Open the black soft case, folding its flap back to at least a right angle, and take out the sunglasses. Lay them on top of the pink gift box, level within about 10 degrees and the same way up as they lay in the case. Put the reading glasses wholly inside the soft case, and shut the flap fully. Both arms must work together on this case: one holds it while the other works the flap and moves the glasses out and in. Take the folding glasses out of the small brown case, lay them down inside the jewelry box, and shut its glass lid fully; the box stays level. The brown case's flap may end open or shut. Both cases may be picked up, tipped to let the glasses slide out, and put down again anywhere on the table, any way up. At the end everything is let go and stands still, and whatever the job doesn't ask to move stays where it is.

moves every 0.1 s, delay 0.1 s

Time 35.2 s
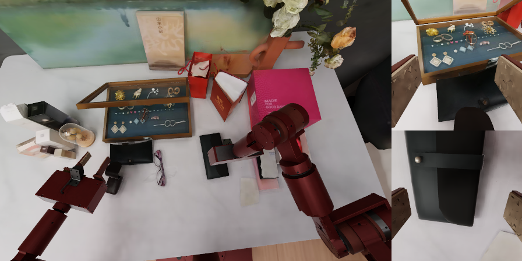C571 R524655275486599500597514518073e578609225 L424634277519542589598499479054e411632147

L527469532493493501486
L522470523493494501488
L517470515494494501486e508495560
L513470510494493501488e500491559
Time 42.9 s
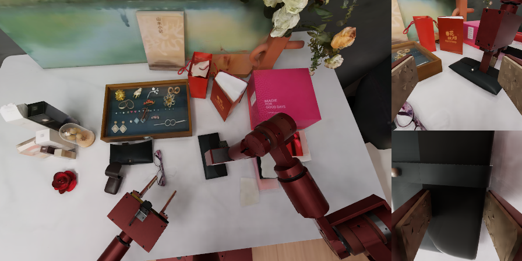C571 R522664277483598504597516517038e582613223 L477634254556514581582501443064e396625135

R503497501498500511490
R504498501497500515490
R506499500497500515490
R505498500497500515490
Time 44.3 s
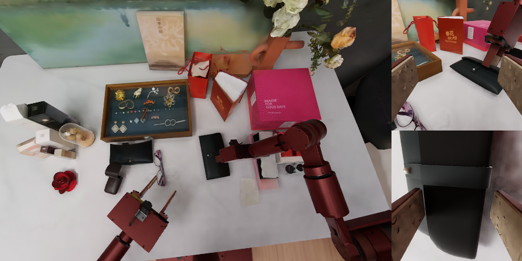C571 R525663277453588499587547515051e592620218 L477634254556514581582501443064e396625135

R497506499
R497506500
R499503500500500500479e503499502
R500500500500500500479
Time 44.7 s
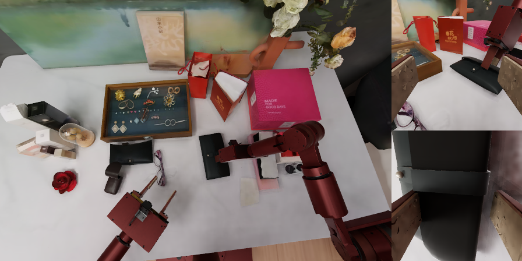C571 R524665277452588499587547515040e592620218 L477634254556514581582501443064e396625135

R500500500500500500491
R500500500500500500491
R500500500500500500491
hold
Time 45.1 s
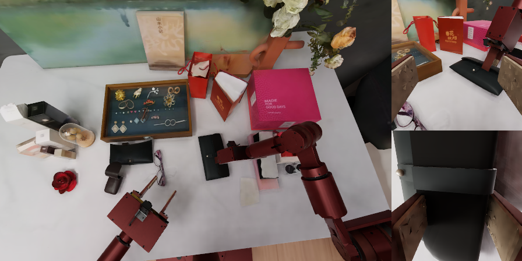C571 R523665277453588499587547516040e592620218 L477634254556514581582501443064e396625135

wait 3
R497495497500500498490
R493490495501500495490
R489482492501500492490
R487475490502500491490
R490469491502504493490 L506499498498502500500
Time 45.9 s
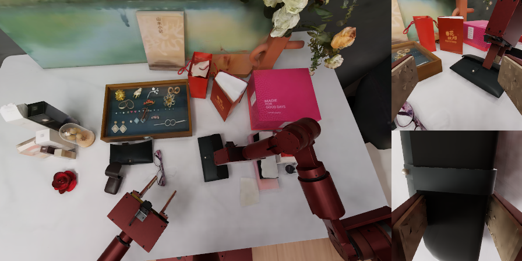C571 R521659274462593500592537514040e588618220 L477634254556514581582501443064e393626138

R493466491501507495490 L511498497497503499500
R496465492500510496490 L520496494494505499500e472503540
R499464493500513497490 L528495491491506499500
R500467495500518499490 L529496492491507498500
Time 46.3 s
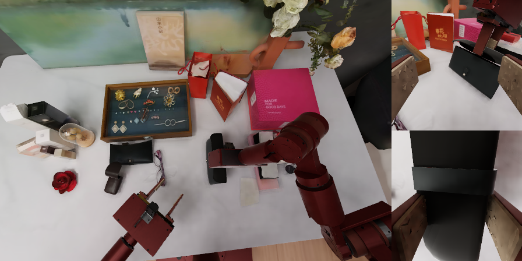C571 R519646271469595505595531502040e583614222 L484633251561519577579495439064e387627148

R499470497500521500490e493494504 L530496494491507498500
R499472497501522500490e492493504 L529498497492505499500
R500473497501523500490 L527500500493505499500
R500473497500524500490 L525502503495504499500
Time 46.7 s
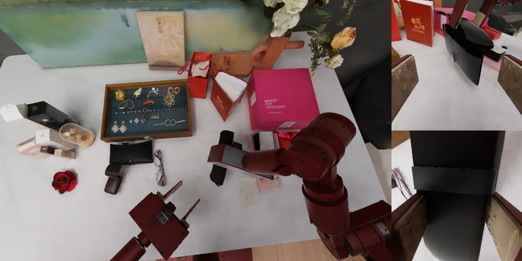C571 R519633269473595515591531471040e578611223 L497632249568527568573485433064e385629166

R499473497500524500490 L523503505496503499500e516505521
R499474497500522500490 L517503505497502499500
R500475498500520500490e488485508 L511502504498501499500
R500483499500514499490e494488508 L505501502
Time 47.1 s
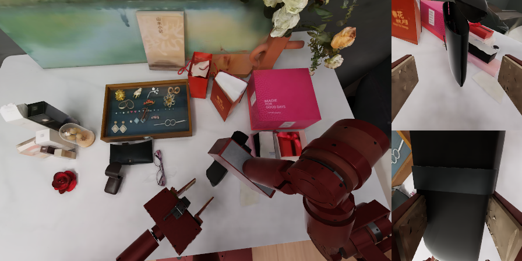C571 R519620268481595524571531437040e571606224 L506633251572530563569480431064e390631174

R500490499501508499490
R499495499501504500490
hold
hold
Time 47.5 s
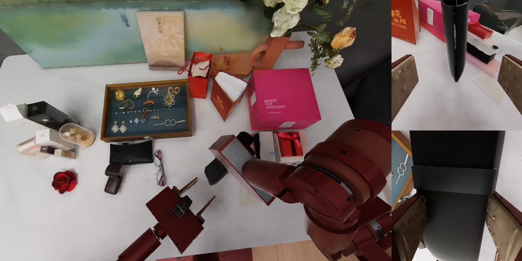C571 R519618268483595526567531433040e569604225 L506633251572530563569480431064e391631175

hold
L504503502
L507506505
L512510510499500499490
L517513514499500498490
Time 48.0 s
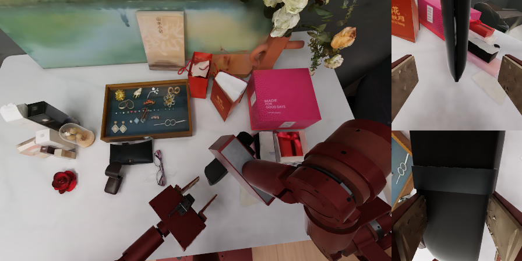C571 R519617268483595526567531433040e569604225 L509636253572531563569479431057e394632177

L518511515499500499494
L518508516
L513504512
L508502507
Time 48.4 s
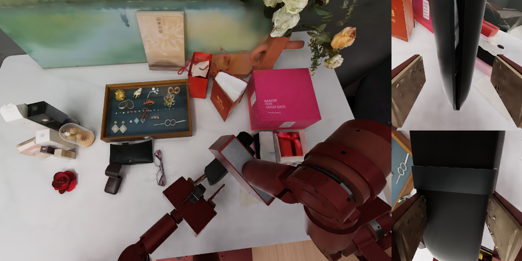C571 R519617268483595526567531433040e569604225 L516640258572531562569478431052e400633180

L504501503500500500462
L501500500500500500462
L500500500501500500487
L500500500501500500489
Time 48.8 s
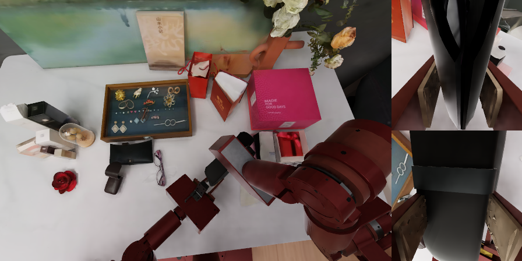C571 R519618268484595526567530433040e569604225 L517641260572530563569478431025e402633182

L500500500500501500489
L500500500500500500489
hold
hold
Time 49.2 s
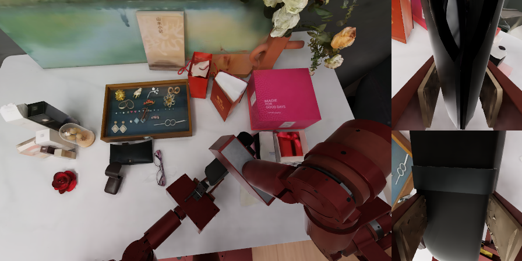C571 R519618268484595526567530433040e569604225 L517641260572530563569478431025e402633182

hold
hold
R501499500502500503490
R501499499505500506490
R502499497511500511490
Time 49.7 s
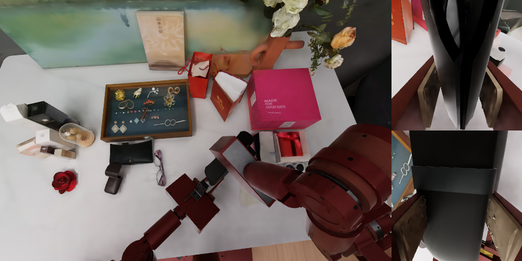C571 R519617268481594529567534434040e571606224 L517640260572530563569478431025e402633182

R503498497516500515490
R505501496516500517490e538537476
R505501495516500518490e544538471
R505501496517501517490
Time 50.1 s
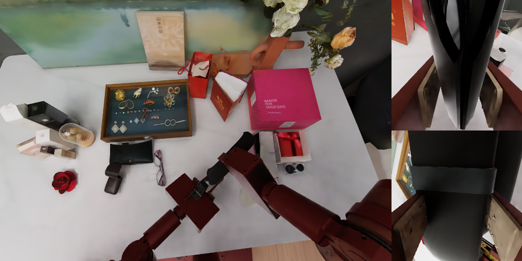C571 R520615266458574552553567448040e585621211 L517640260572530563569478431025e402633182

R506501495517501517490
R506502495516500518490
R506504495516500517490
R506505495515500515490
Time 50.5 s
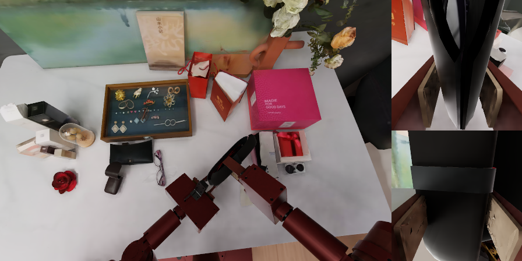C571 R521615265443548567535587466040e602633193 L517640260572530563569478432025e402633182

R505504495513500514490e536508444
R504504496508500509490e519503459
R503503498505501505490
R501501499503500503515
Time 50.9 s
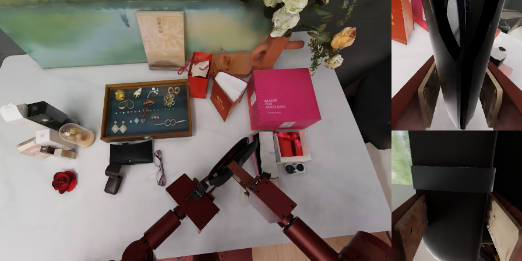C571 R523616264437524574518597483039e616637174 L517640260572530563569478431025e402633182

R500501499500500501515
R500501500500500499505
hold
hold
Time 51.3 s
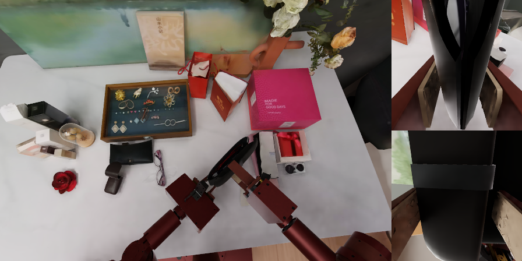C571 R523616263436523574516597483054e617637172 L517640260572530563569478431025e402633182

hold
R501500499 L499500501
R502499498
R504499496501500501500 L499499503
R506499495501499502500 L497500505
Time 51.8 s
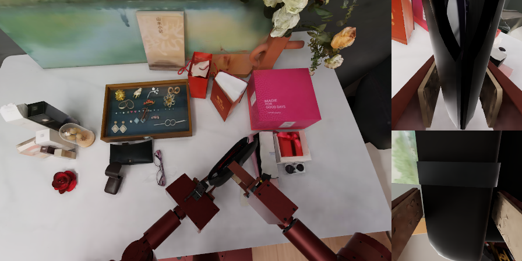C571 R523615263436522574516598485054e618637171 L517640260572530563569478431025e402633182

R509499495502499502500 L495502509502500502490
R511499495e510498483 L493504512504500504490
R512501496502499502500e510498483 L487506519512500512490
R512502498502499503500 L481507525520500520490
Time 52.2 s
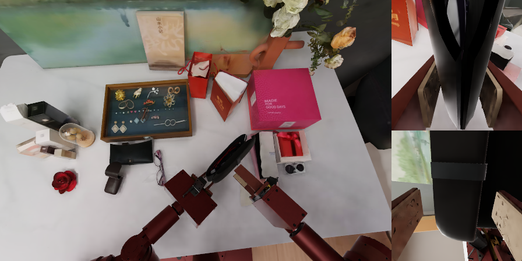C571 R527614260434517573513599488054e624636167 L514641266569530565570491430025e400632185

R512503502502499502500 L480508526521500521490
R511503504502499502500 L482508526521500521490
R511504505502499502500 L487505523521500521490
R510504506502499502500e514496500 L491501519521500521490
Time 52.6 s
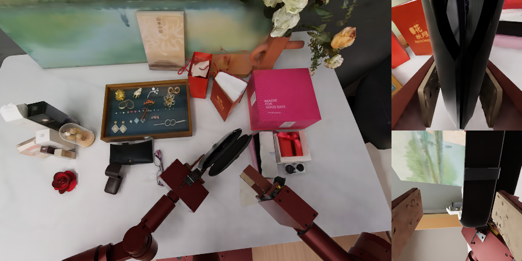C571 R532615261433513573510599491054e630634165 L507645275561529574567531433025e399631190

R509504508502499502500e512496501 L496499515521500521490
R508504509502499503500 L500496512521500521490
R507505510 L502492509521500521490e511501505
R507504511502500502500 L502488508521500521490e510500505
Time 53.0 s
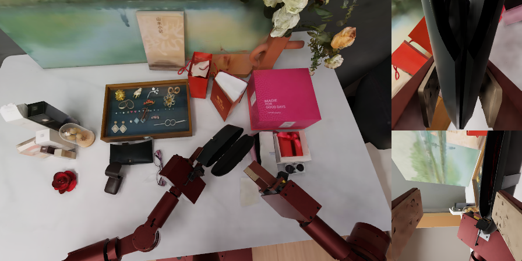C571 R535617265431509572506600494054e638632168 L506643282551520583547575453025e402630194

R505504511503499502500 L504483506521500520490
R503503511502499502500 L505479505521500521490
R501502510502499502500 L505474503520500520490
R500502509502499502500 L506472501519500518490
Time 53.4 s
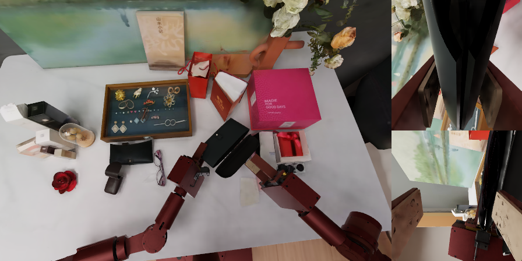C571 R537619269430504572503600497054e642630173 L508636283547510588523595477025e405629197

R499502508 L507475499517500516490
R498501507502499501500 L507477498514500514490
R498500505 L506486497507500507490
R498500504501500501500 L505494497
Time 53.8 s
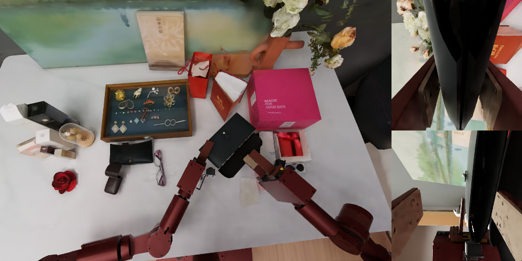C571 R536620273429501571501600500054e644629178 L511626283546500589500600500025e408628201

R498500502 L503497498
L502498498
hold
hold
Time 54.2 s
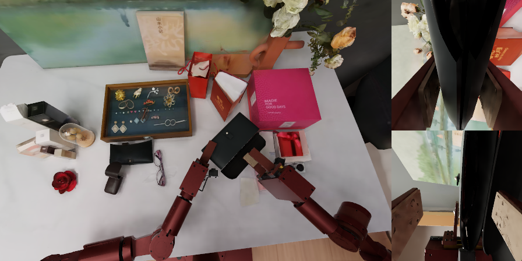C571 R536620274430500571501600500054e644629179 L512625282546499589500600501025e409628201

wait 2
R499501501 L500497500504500504490
R498504502 L501495499508500508490
R497507504 L502491498512500512490
R496508505 L503488498515500515490
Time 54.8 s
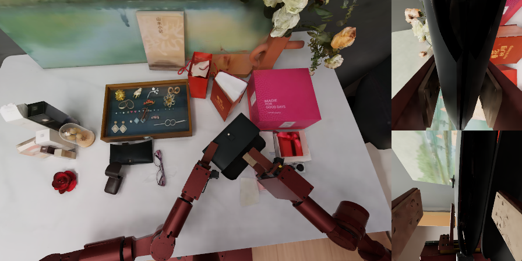C571 R536621274430500571501600500054e644629179 L513623281546496589492599509025e409628202

R495509504 L504487496516500515490
R495509504 L504488496516500516490
R497505503 L505490495516500515490
L505490495515500514490
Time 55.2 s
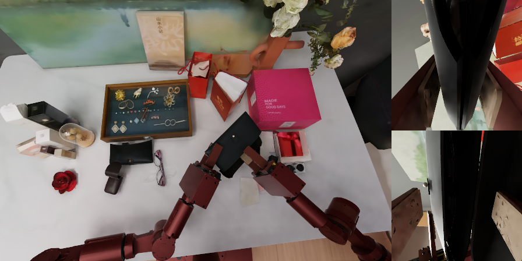C571 R534625276430500571501600500054e643629181 L514618279548485586469589532025e408626205

L504493496510500511490
L503496498506500506490
L501498499503500503490
hold
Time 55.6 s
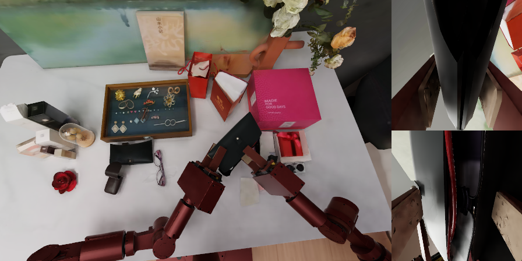C571 R534625276430500571501600500054e643629182 L516616278550480584457579544025e408625207

hold
hold
R501500500 L499502502497500496490
R501499499 L497504503493500493490
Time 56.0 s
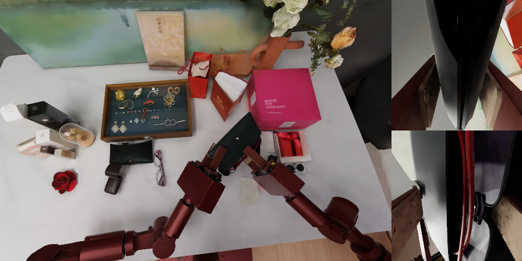C571 R534625276430500571501600500054e643629182 L516616278550480584458579544025e408626207

R500499499500500501493 L495508504488500489490
R500499500500500501493 L494510506485500484490
R501498500500500500492 L495511505484500484490
R501499500500500500494 L496512504484500485490
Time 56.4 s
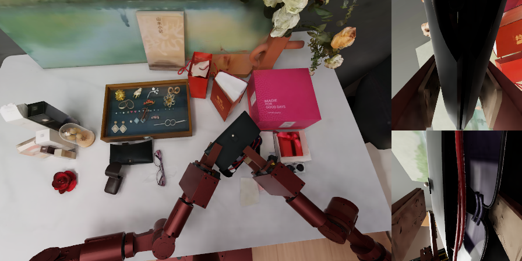C571 R534625276430500571500600500044e643629182 L513620280547489588477594525025e408627204

R501499500500500500493 L496512503484500485490
R500499500500500500494 L497512503485500485490
R500499500 L498509502490500489490
L499505501494500494490e501503491
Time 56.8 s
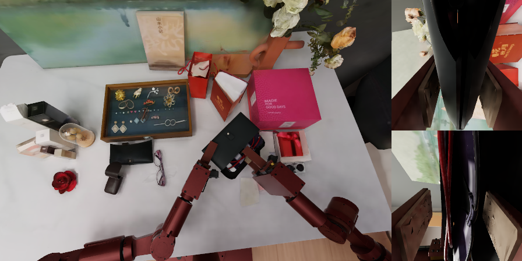C571 R534625276430500571500600500038e643629182 L512624281546497589497600504025e409628201

L500502500497500497490e501503493
hold
hold
hold
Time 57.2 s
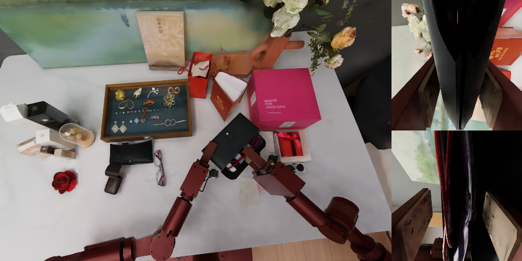C571 R534624276430500571500600500038e643629182 L512625282546499589500600502025e409629200

R500501500500500500495
R500502499500500500495
R500502500500500500491
R500501500500500500491
R500500500500500500491
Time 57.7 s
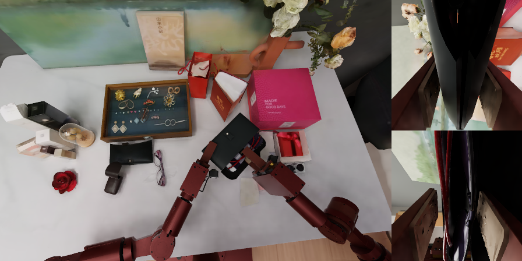C571 R534624276430500571500600501027e643629182 L512625282546499589500600502025e409629200

R500500500500500500491
R500500500500500500491
R501500500500500500491
R500500500500500500495
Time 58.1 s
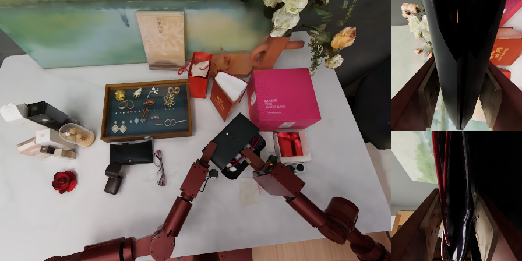C571 R534624276430500571500600500022e643629182 L512625281546499589500600502025e409629200

R500500500500500500495
R500500500500500500495
R500501500500500500506
hold
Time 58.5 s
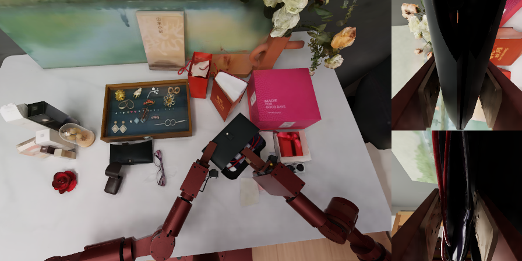C571 R534624276430500571500600501022e643629182 L512625281546499589500600502025e409629200

hold
hold
R505500496
R509500491
R513500488
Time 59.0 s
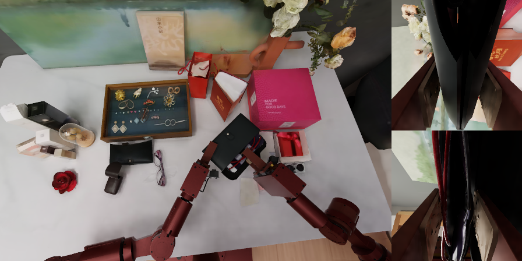C571 R535625274429500571500600501022e645628180 L512625281546499589500600502025e409629200

R516500486
R520499497496502497500 L497500503
R523497508493504495500 L494500506
R527495521489506493500 L492500508
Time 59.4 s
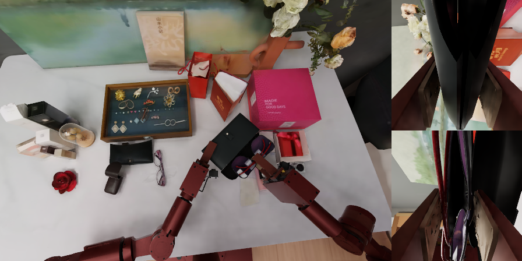C571 R542624272431504572502600497022e648627176 L511625282546499589500600501025e408629200

R530492532485508492500 L492501508
R532491537484509491500 L493501506498502499490
R531490537484509490500 L493501504496504498490
R529492538485509491500e476499548 L493502501493505497490
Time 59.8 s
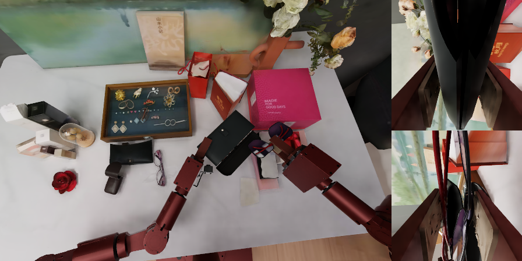C571 R558622287444534576515594469022e642628185 L508626285548501588501600498025e403627201

R528494540485508491500e476493554 L494503498490507497490
R523498540485508491500 L495503494487510495490
R522501542485508491500 L495504492485512494490
R520505544485508491500 L496505491484512494490
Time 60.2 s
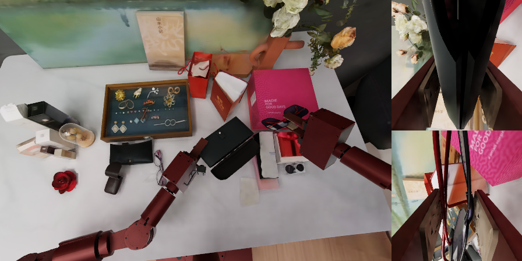C571 R568621302458555572521583449022e634624205 L506627283559511580506598481025e395625203

R518507544486508491500 L496504490484513493490
R518510543485508491500 L495504490484513493490
R517509544485508491500 L494505490483513494490
R514509539488507493500e472471536 L495504491484513494490
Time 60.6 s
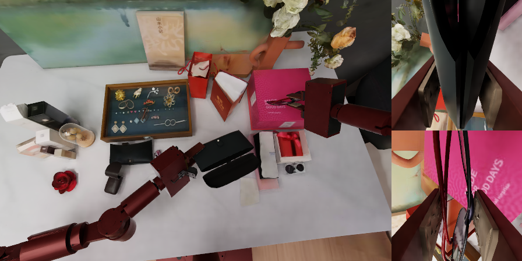C571 R577625322475575561523566428022e626612226 L504629279575523562510589456024e382617209

R512510533490506494500e472475527 L495503491484513493490
R506510522494503496500 L495503491484513493490
R503511513497501498500 L495503491484513493490
R501511508 L495503491484513494490
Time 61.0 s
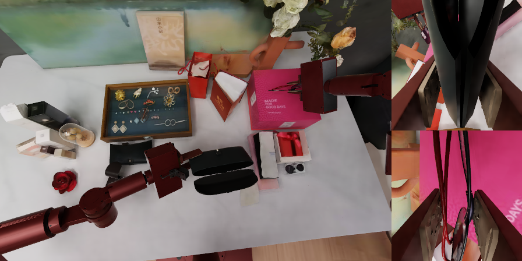C571 R581631334486585551522553418022e616602237 L503630273590527535506572431024e373605218

R500513505 L496502491485512494490
R500511504e489505497 L497501493490509496490
R500509503e487505497 L498500497494505497490
R499506501 L499500499497502498490
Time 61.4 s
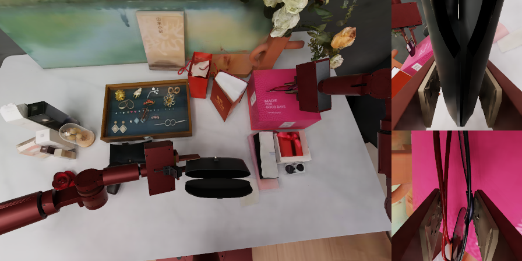C571 R582635336486585551522553418022e614603237 L501631270595525519500559419024e370597223

R500502500
R500500500500500500524
R500500500500500500524
R500500500500500500506
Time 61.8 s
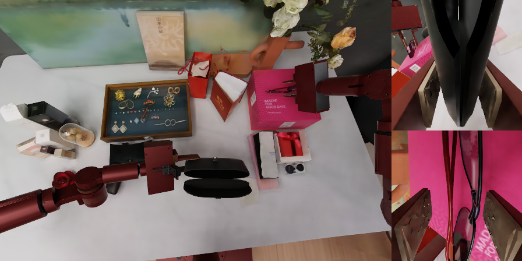C571 R581636336486585551522553418042e613603237 L501631270595525518500558419024e370597223

hold
hold
hold
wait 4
R502500495
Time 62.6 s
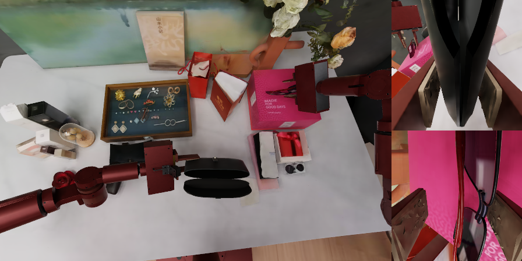C571 R581636336486585551522553418045e613604236 L501631270595525518500558419024e370597223

R503500490
R504501487500500500506
R504500485500500500506
R504497484e499511490
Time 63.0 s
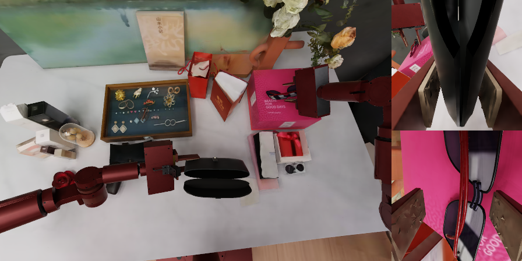C571 R582636331486585551523553418051e614607234 L501631270595525518500558419024e370597223

R505494483e498510491
R504486481500498499500
R503477481502496499500
R498482481505486498500
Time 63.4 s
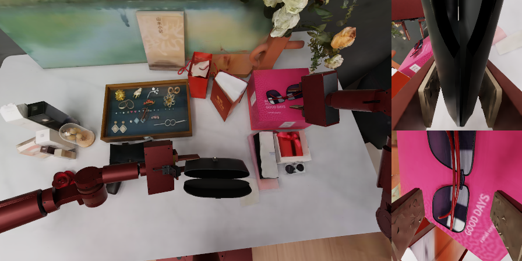C571 R583631324485584551525554419051e615610231 L501631270595525518500558419024e370597223

R493487481508476496500
R491490481510473495500
R490492481510472495500e515510485
R490492481510471496500e514508487
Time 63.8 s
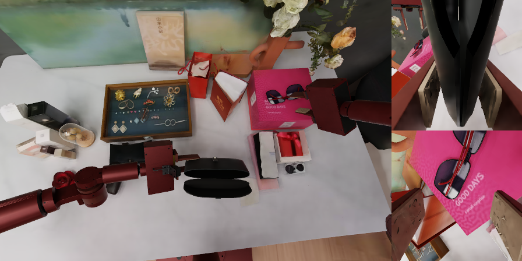C571 R580625315471579554554560441051e623613226 L501631270595525518500558419024e370597223

R490491481510471496500
R490491480510472495500
R490491480511472495500
R490494481513472496500
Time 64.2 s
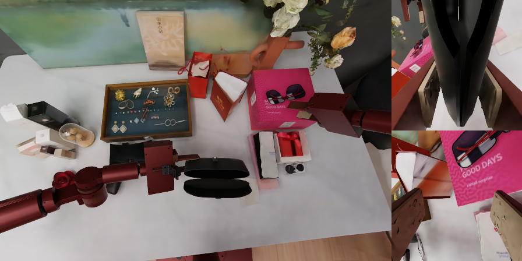C571 R574620306451573548578561488051e630615221 L501631270595525518500558419024e370597223

R489496481514474496500
R488498480516476496500
R486500479518476497500
R485503478519477498505
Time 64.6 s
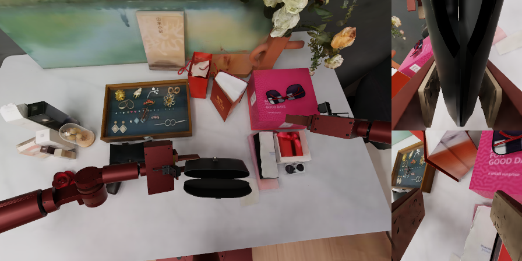C571 R570619298438565544579555529051e635617215 L501631270595525518500558419024e370597223

R485505479521479499505
R484506479522479500500
R484506478522479499500
R485506478522480499500
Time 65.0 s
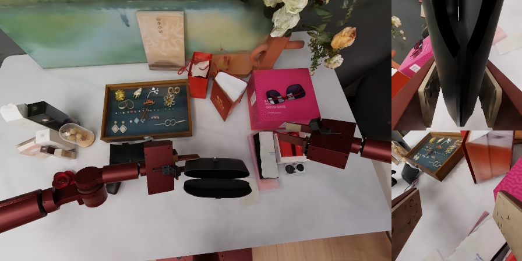C571 R562621288424551540560532574055e638623204 L501631270595525518500558419024e370597223

R484506477522479500500
R484506478522479500500
R484506478522479500500
R483506478522480499505
